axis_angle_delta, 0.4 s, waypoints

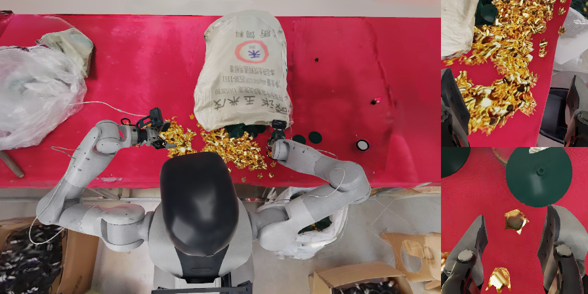R 459 -368 53, 60 -9 -80, -14 -99 0, 48. L 355 129 321, 24 -85 -48, -94 -32 11, 94. Camera -46 -49 1168, 38 -2 -92, -1 -100 2

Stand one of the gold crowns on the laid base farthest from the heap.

right position: 0.3 -0.1 -2.9; rotation: -0.69 0.18 -0.70 0.2; gripper: 4.7
left rotation: -0.21 0.72 -0.66 0.1; gripper: 9.5
